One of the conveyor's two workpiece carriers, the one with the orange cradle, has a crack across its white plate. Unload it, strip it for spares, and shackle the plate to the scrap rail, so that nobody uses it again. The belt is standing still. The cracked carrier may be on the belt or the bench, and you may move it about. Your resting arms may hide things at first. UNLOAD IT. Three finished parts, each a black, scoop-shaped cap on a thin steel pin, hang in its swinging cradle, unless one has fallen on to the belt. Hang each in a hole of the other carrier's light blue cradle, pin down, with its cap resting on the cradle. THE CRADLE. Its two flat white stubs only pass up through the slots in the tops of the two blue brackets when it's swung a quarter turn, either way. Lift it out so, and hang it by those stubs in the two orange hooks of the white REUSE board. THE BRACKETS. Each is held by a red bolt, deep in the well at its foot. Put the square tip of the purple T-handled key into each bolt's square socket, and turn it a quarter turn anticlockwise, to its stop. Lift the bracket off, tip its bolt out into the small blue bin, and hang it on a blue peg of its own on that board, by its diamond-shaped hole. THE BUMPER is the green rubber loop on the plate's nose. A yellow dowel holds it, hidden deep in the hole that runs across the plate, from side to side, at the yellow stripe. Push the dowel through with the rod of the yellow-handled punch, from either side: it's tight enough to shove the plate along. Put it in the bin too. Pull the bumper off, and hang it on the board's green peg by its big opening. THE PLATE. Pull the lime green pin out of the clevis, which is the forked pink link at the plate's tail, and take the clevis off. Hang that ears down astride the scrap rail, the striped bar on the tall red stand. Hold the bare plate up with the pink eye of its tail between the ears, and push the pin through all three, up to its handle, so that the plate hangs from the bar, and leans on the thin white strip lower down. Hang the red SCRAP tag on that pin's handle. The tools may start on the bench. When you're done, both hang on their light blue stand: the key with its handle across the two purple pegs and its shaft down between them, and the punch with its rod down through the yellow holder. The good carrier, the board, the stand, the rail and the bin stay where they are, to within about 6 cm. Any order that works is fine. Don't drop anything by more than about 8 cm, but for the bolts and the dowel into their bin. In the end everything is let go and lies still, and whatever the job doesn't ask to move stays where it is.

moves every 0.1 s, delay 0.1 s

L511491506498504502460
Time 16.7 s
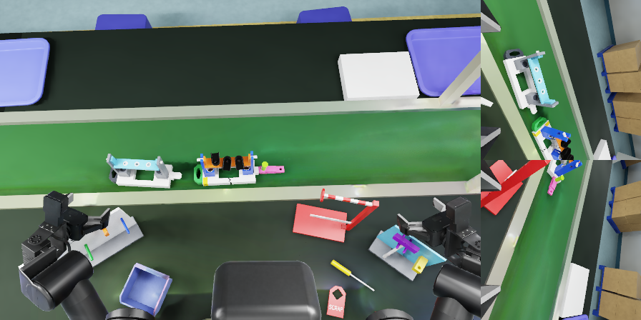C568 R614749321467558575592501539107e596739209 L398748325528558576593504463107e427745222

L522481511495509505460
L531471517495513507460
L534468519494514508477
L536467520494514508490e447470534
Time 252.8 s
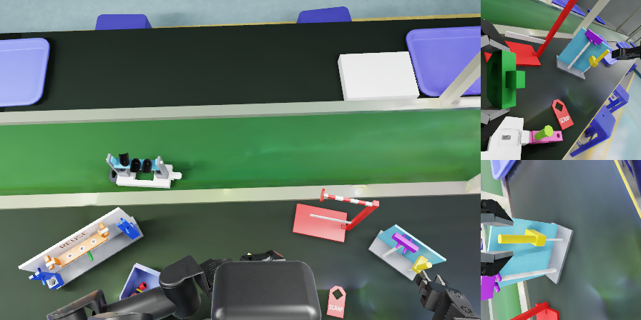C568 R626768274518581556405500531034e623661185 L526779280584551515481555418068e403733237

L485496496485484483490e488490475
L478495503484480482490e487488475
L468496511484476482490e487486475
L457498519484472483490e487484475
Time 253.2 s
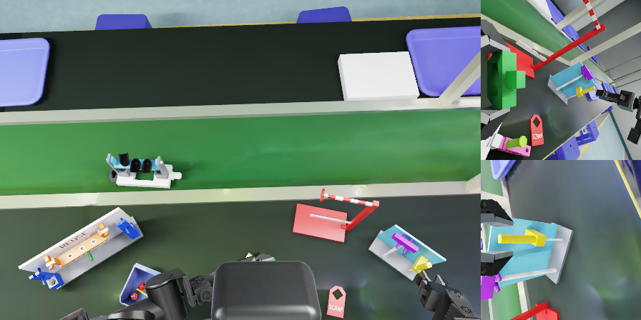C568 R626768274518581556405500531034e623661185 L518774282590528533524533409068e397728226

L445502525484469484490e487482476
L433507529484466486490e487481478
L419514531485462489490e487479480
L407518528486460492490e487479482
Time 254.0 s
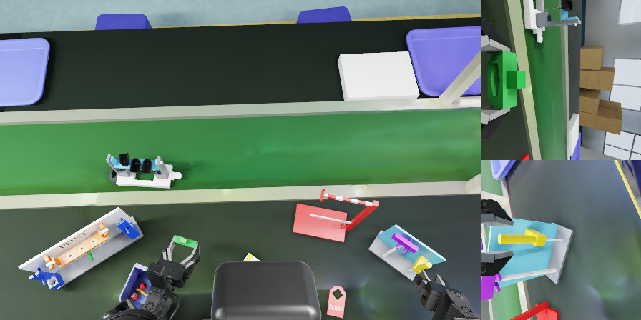C568 R626768274518581556405500531034e623661185 L452783302525531592597489478068e388713212

L394518485490465503490e491480493
L403515478491468504490e492482495
L413510475493471505490e493485497
L428506474494476505490e495487498
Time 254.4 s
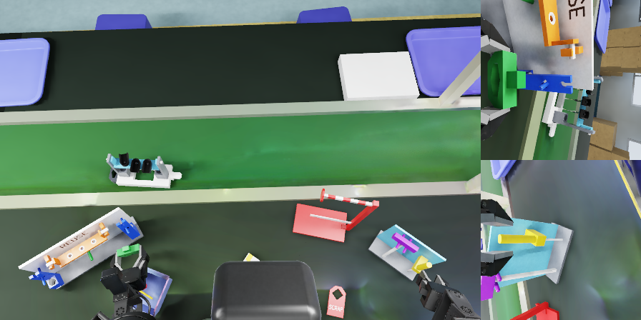C568 R626768274518581556405500531034e623661185 L409790295476543587595492530068e385706210

L443503477495481504490e496490499
L458502482497486503490e497493500
L475500489499492502490e498496500
L490500496499497501490e499498500
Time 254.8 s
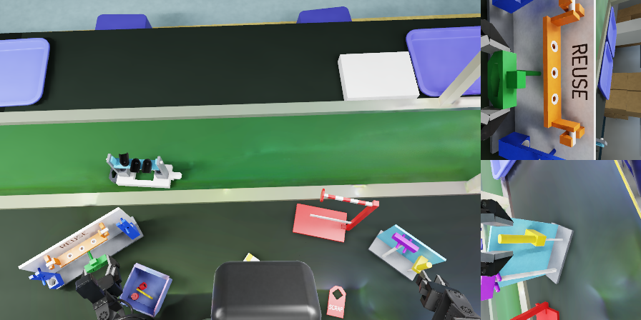C568 R626768274518581556405500531034e623661185 L388791287453547575585499553068e384703209

L497500499
L498499500
hold
hold
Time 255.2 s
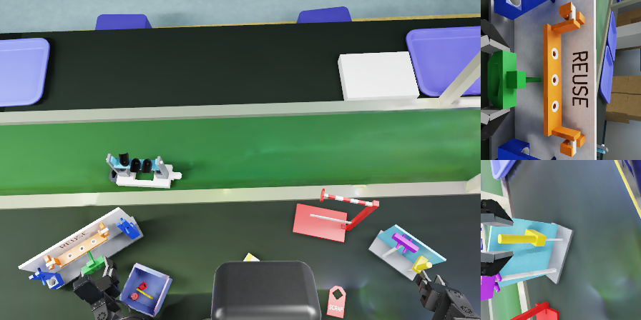C568 R626768274518581556405500531034e623661185 L386791286452547574584500554068e383702209

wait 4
L496501506
L493503513
L490502518
L488502520
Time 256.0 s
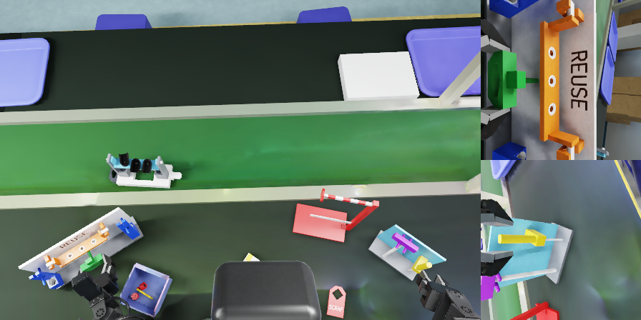C568 R626768274518581556405500531034e623661185 L384792289452547573583500555068e383702210

L489502519
L489501518
L493501512
L496500507
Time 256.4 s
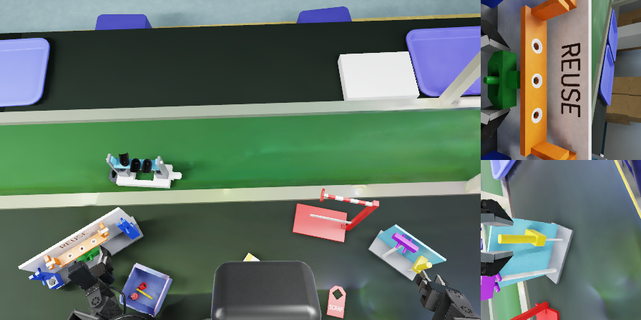C568 R626768274518581556405500531034e623661185 L380793295452547574584500555068e383703212

L498501503
hold
L499501500500500500517
L499501500500500500517
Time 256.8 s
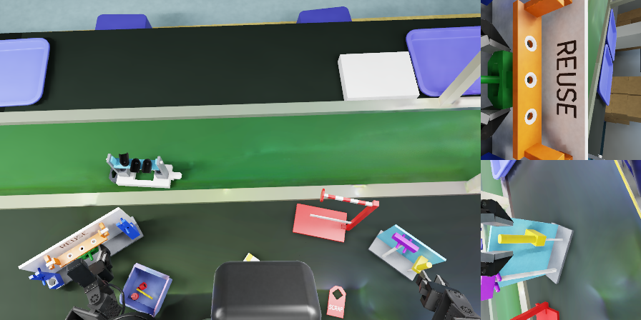C568 R626768274518581556405500531034e623661185 L379793297452547574584500555068e383704213

L499500500500500500515
L500500500500500500505
hold
hold
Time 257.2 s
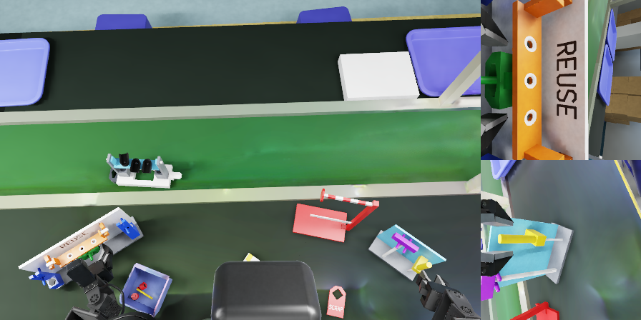C568 R626768274518581556405500531034e623661185 L379793297452547574584500555084e383703213

hold
L506495491
L511489483
L514486478
L514485478
L514484479
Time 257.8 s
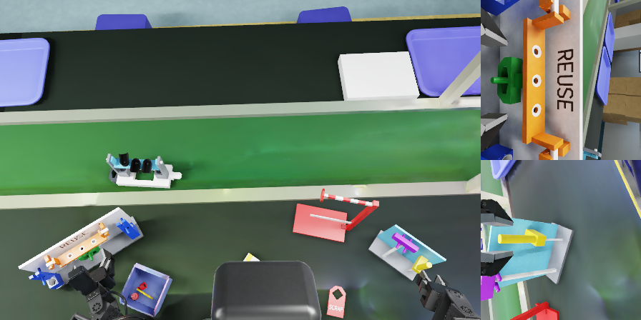C568 R626768274518581556405500531034e623661185 L384787289451546574583500555084e381699213

L513484479
L508491487
L503498495
hold
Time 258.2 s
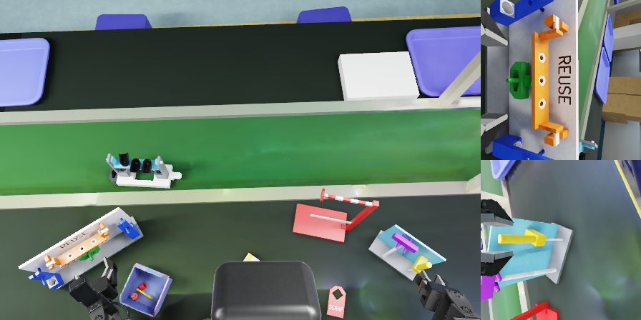C568 R626768274518581556405500531034e623661185 L387783284451547574584500555084e380695214

hold
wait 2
R493504500498498501500e503502504
R477514499493493502500e512506514
R456525498487485503500e522512528
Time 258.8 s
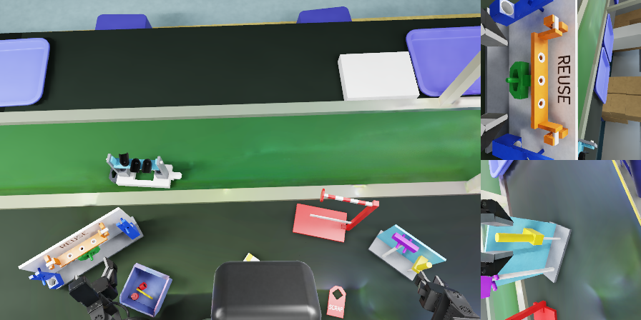C568 R624770274517583553404501529034e625662187 L387783284452547574584500555084e379695214

R439531493483478504500e528517541
R433529486480473503500e529521551
R434525478480470501500e526523556
R443517477483468499500e520523557
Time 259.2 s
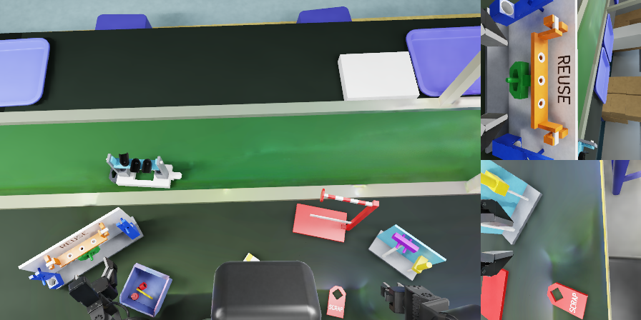C568 R601782267500595531400501497034e634668203 L387783284452547574584500555084e379695214

R455511477486470498500e513521552
R469506482490476498500e508517542
R482503489494485499500e504511527
R492501497498494499500e501505511
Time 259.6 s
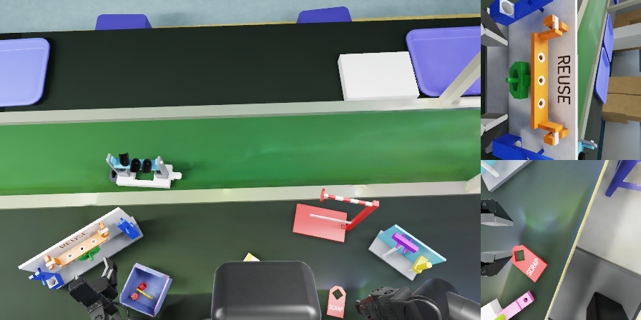C568 R585786258495599512408500460034e639676222 L387783284452547574584500555084e379695214

R498500501
hold
hold
hold
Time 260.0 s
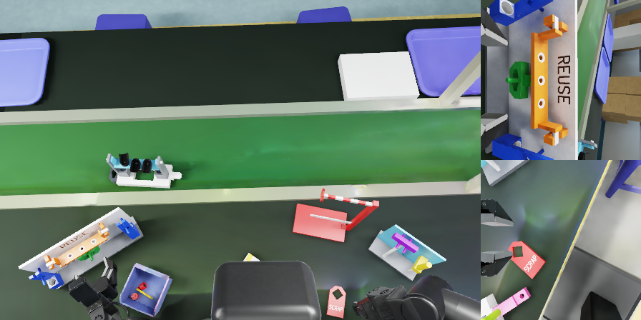C568 R584786258496599511410501457034e639677225 L387783284452547574584500555084e379695214

R497501500500499500500e500501503
R493504499499496500500e501505514
R487508498497492499500e501510528
R482512497496488498500e499517542
R475514496496485499500e494522550
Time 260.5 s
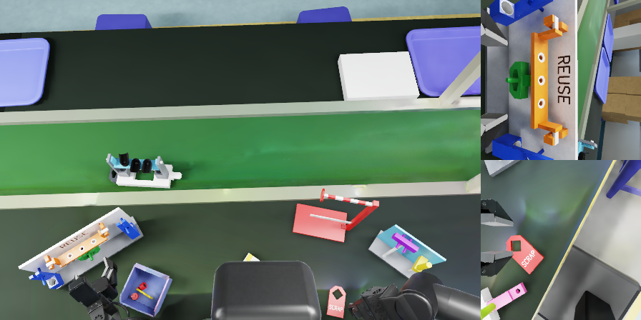C568 R581788258496600508413501450034e639680233 L387783284452547574584500555084e379695214

R471516493496483499500e489525555
R469515494497481498500e482527559
R467514494497481498500e475529558
R466513490497481498500e471530552
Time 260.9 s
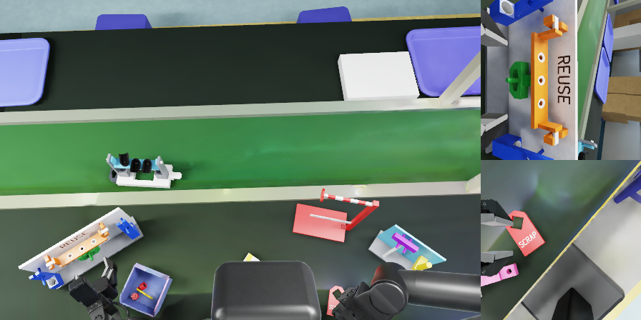C568 R569794255498600503428500430034e634690254 L387783284452547574584500555084e379695214

R468511489499482499500e469527544
R471508490499485500500e471522535
R478505491499489500500e476517525
R487503495500493500500e485511515
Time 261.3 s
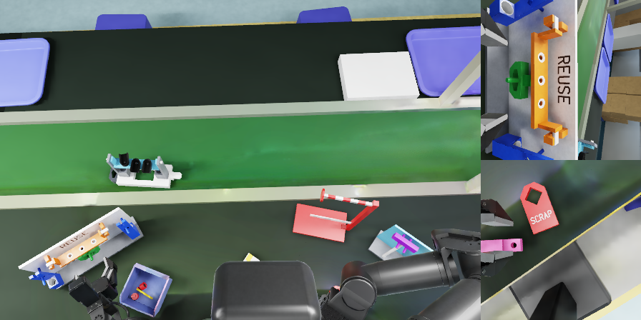C568 R557798252499600501446500416034e622700271 L387783284452547574584500555084e379695214

R495502497e493505506
hold
hold
hold
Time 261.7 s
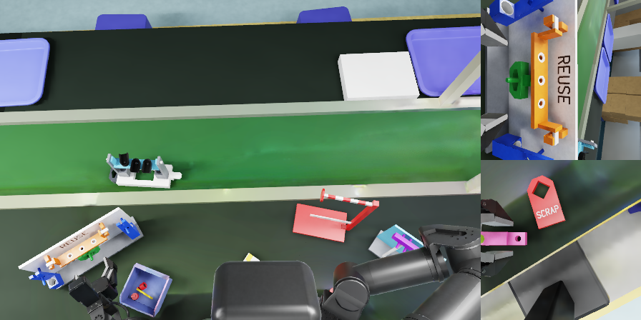C568 R554799251499600501450500413034e619702274 L387783284452547574584500555084e380695214

hold
L504501502500501499500e501502499
L514504506501505498500e502505498
L529508510502511497500e504511496
L546511514503516496500e507516496
L562513518503521495500e509521497
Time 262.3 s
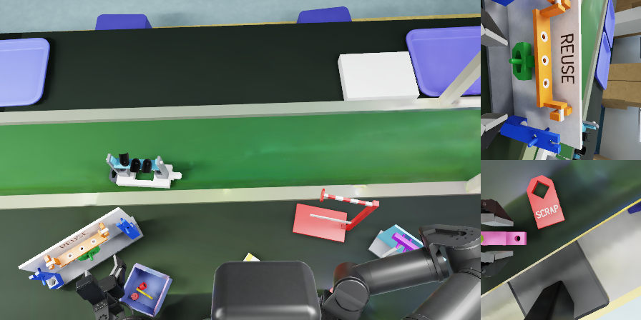C568 R554799251499600501450500413034e619702274 L400785288466546582591495541084e381699213

L578513521504526494500e511526499
L592511520505529492500e513530502
L607509516506533491500e516534507
L618505510507537492500e518537513
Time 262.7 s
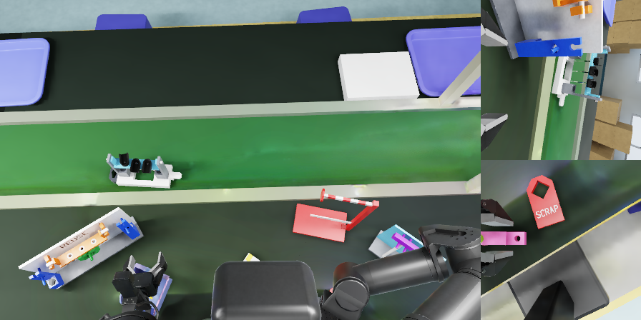C568 R554799250499600501450500413034e619702274 L439790295511542590599483496084e386710214

L624501502507540492500e520537519
L625496492508542493500e521536525
L621493481509543495500e522534532
L611493470510544498500e523530537
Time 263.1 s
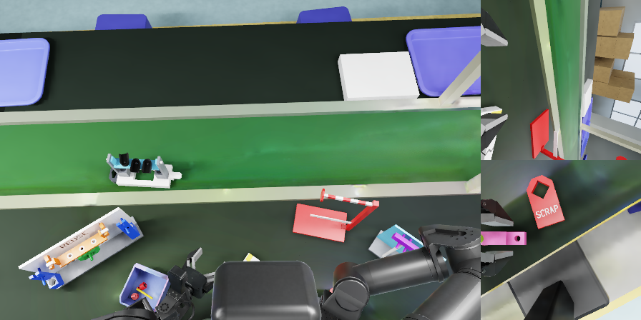C568 R554799250499600501450500413034e619702274 L485790292561532573580478443084e393722221

L596495463510544500500e523525540
L577500459510542503500e522520542
L559505459510539505500e521515542
L541510463509535507500e519510540
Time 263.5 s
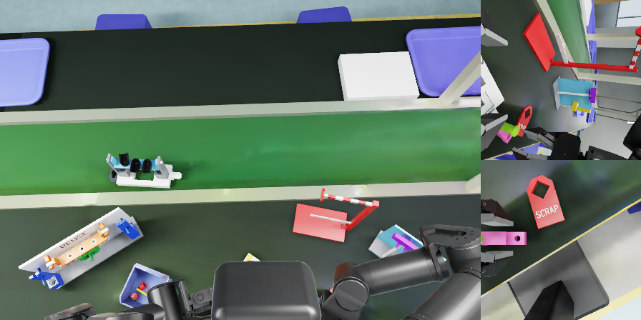C568 R554799250499600501450500413034e619702274 L522790274593527525529490405084e401732236

L526513470509530507500e517506536
L515513477507524507500e514503530
L508512484505517506500e510501522
L504507492504510504500e506500514
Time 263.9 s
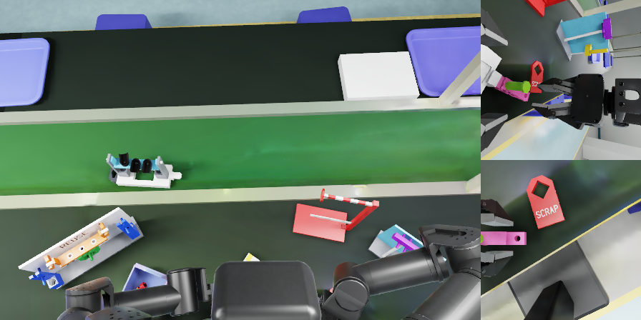C568 R554799250499600501450500413034e619702274 L532795261593536490489501401084e407734249

L501504498502504502500e503500506
hold
hold
hold
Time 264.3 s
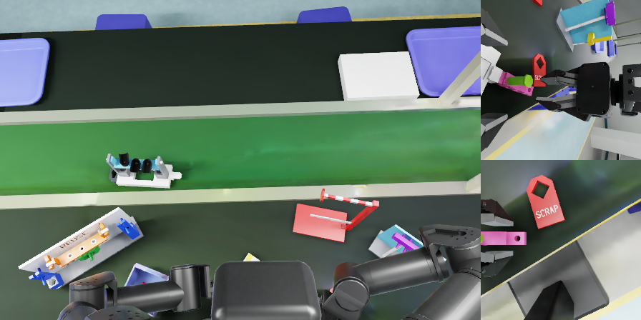C568 R554799250499600501450500413034e619702274 L532797260591538485483503401084e409734252

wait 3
R500508500500500500508 L508503498500500500460
R501516500500500500508 L516506496500500500460
R500518499500500500506 L518506496499500500463
R500516499 L515506496499501500482
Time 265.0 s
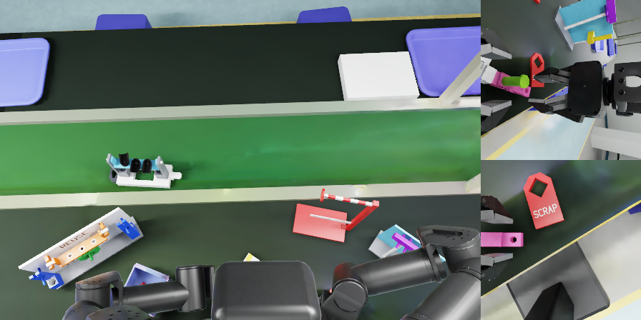C568 R555803251500600501450501413041e618704274 L536798259591538485483503402049e412736252

R500513499 L512505497500501500493
R500507499 L506503498
R499505499 L505503498
R499506500 L505503498
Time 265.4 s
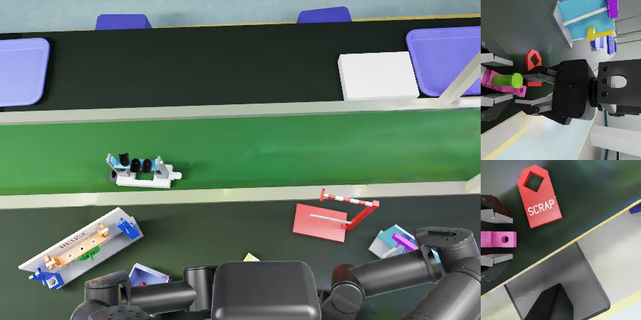C568 R555807251500600501450501413042e617706274 L540800258591538484482503402037e416738253

R500506500 L506502498
R500505499 L505503498
R499505499500500499500 L505503498
R499505499 L505502498
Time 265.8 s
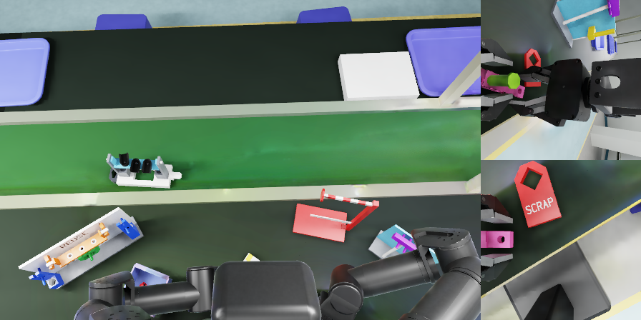C568 R555809251500600501450501413042e616707274 L543800258591538484482503402037e418739253

R499505500 L504502499
R500503501 L503502499
R500501500500500501460 L501502499499500501463
R499501500500500501460 L500501499499500501463
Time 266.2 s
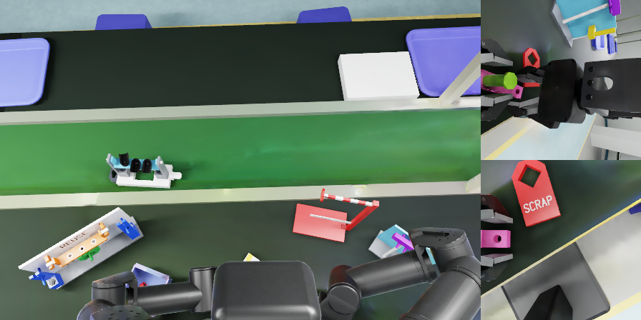C568 R555811251501600501450501413035e615708275 L544801257591538484482503402031e419740253

R500500500500501500472 L500500499500500500476
R500500500500501500480 L500499499500500500486
R500500500500500500480 L500499500500500500486
R500500500500500500480 L500499500500500500486
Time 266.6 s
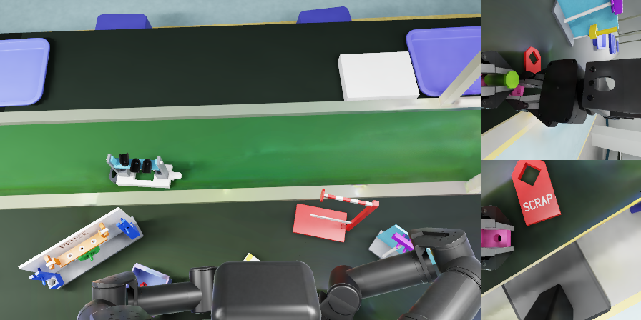C568 R555811250500600501450501413022e615708275 L544801257591539484482502402015e419740253

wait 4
L501492500
L502485499
L502481499
L502480500
L502480500
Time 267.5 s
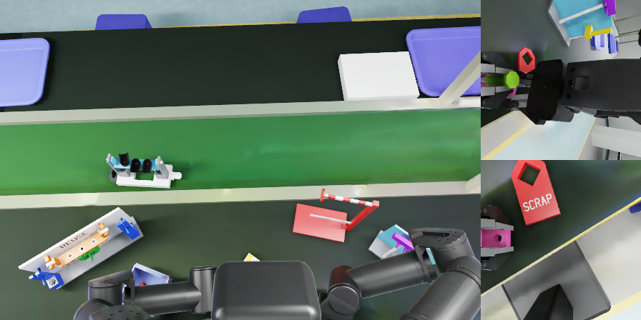C568 R555811250500600501450501413022e615708275 L545796257591539484482502402015e417739253

L501480500
L499490502
L499497503
L499502503
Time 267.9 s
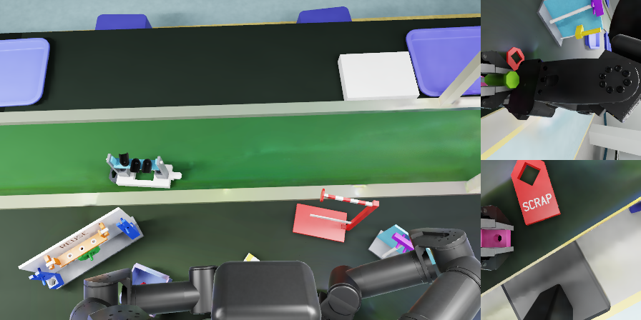C568 R555811250500600501450501413022e615708275 L545789256591538483481502402015e415737254

L499501503
L500501503
L500501502
L499501502
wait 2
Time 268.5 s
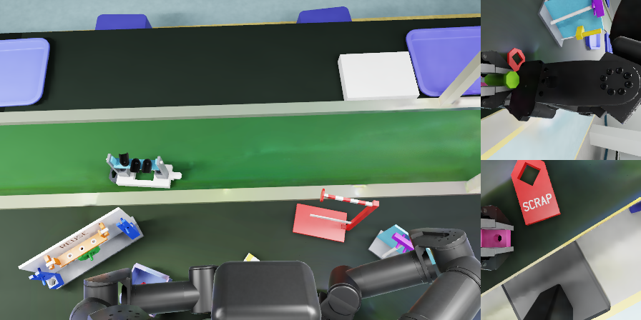C568 R555811250500600501450501413022e615708275 L545789256591539484481502402015e415737254

R500498500497500496490
R501495499494500492490
R498497503497499495490
R498500504
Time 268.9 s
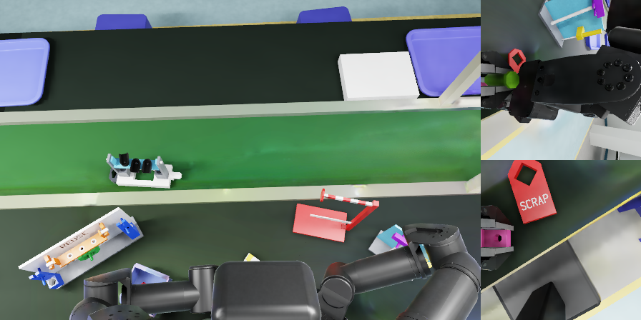C568 R555810249507600496450500414022e612709277 L545790257591539484481502402015e415737254

hold
hold
R510500495e507497495
R527499485e521491483
R531499480e524490479
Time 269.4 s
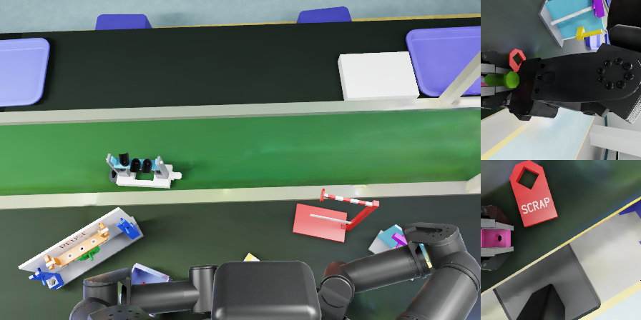C568 R560810249507600497450501413022e614708276 L545790257591539484481502402015e415737254

R517498486e513495488
R503499495
R500499497
R500499497
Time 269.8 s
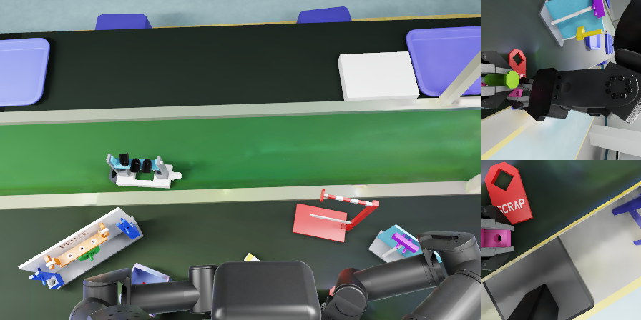C568 R564810246508600497450501413022e618706272 L545790257591539484481502402015e415737254

R500500498
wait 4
L498500505502499499490e498499500
L491500520507496499490e492495501
L481499540515493499490e484489502
L470492557522491498490e476483504
L461483567528489497490e470477504
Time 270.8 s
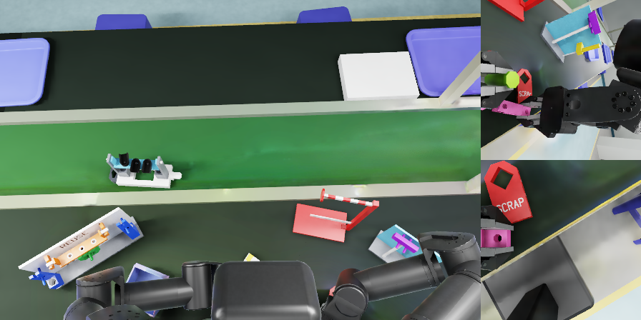C568 R564810245508600496450501413022e618706272 L539789268592538497489518402015e410734254

L452473571533489496490e466471503
L446461567536492496490e464466501
L442451559537494496490e463462498
L441443546537497495490e464458496
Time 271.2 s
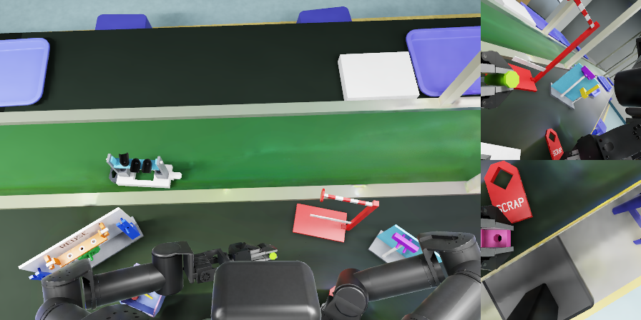C568 R564810245508600496450501413022e618706272 L519775296593526526504563423015e397722255

L442441530537501496490e467455493
L444443515535505497490e470454490
L448448501531508498490e474455487
L452456491526509500490e478457484
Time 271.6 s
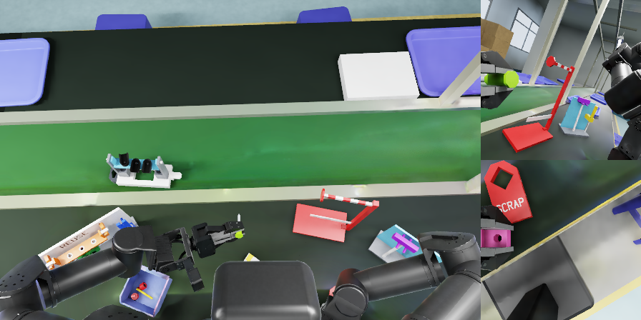C568 R564810245508600496450501413022e618706272 L494749305596502529507595470015e383702251

L457464485522510502490e483460483
L462472483517510503490e487465484
L469479484513508503490e491471486
L478485487509506503490e494479489
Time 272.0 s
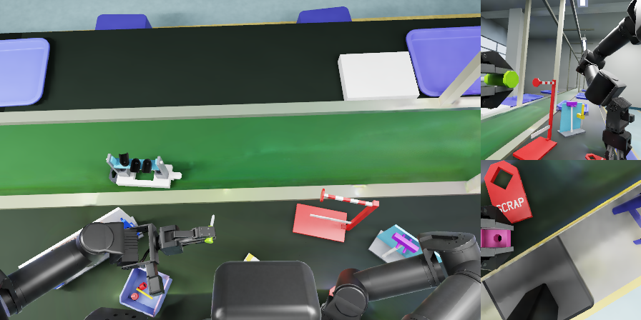C568 R564810245508600496450501413022e618706272 L479737298599499516502600494015e377689245

L487492491504504502490e497488493
L495497496e499496498
L500499499
hold
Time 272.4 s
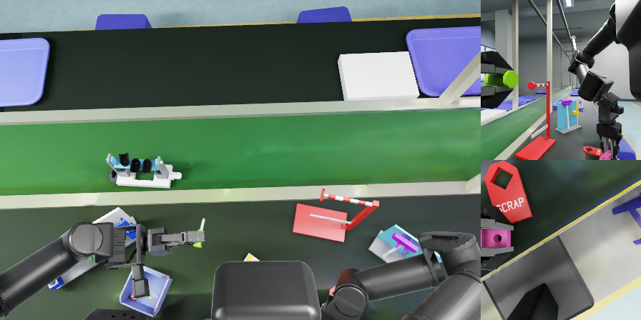C568 R564810245508600496450501413022e619706272 L474734295599500511500600499015e376684243

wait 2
R500489500
R500479500
R499475502
R499474504
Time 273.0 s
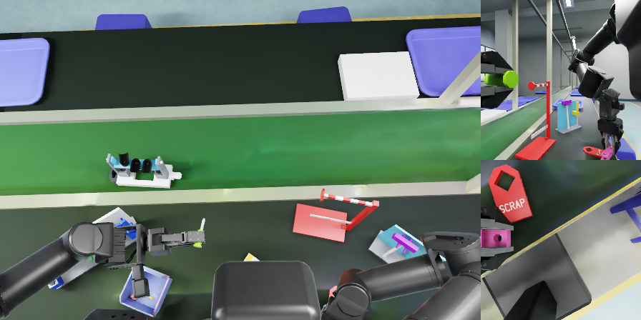C568 R564805244508600495450500413022e620704272 L475734295599500511500600499015e376684243

R499484504
R499495505
R500500503
R499500503
